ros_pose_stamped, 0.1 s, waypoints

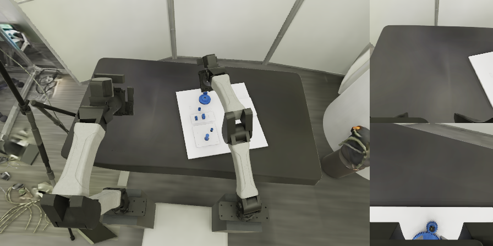R 568 -96 52, 52 11 -84, 22 -98 1, 26. L 337 249 233, 75 0 -66, -1 -100 -1, 73. Camera -95 -15 934, 47 2 -88, 5 -100 0
right_pose: {position: {x: 0.5682, y: -0.0959, z: 0.0524}, orientation: {x: -0.954, y: -0.107, z: -0.277, w: 0.028}}
right_gripper: {position: 0.0263}
left_pose: {position: {x: 0.3374, y: 0.2493, z: 0.2329}, orientation: {x: -0.912, y: 0.006, z: -0.411, w: 0.003}}
left_gripper: {position: 0.0731}

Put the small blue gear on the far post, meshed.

right_pose: {position: {x: 0.5737, y: -0.0951, z: 0.0912}, orientation: {x: -0.942, y: -0.111, z: -0.313, w: 0.037}}
right_gripper: {position: 0.0270}
left_pose: {position: {x: 0.3366, y: 0.2485, z: 0.2330}, orientation: {x: -0.912, y: 0.004, z: -0.410, w: 0.003}}
left_gripper: {position: 0.0740}
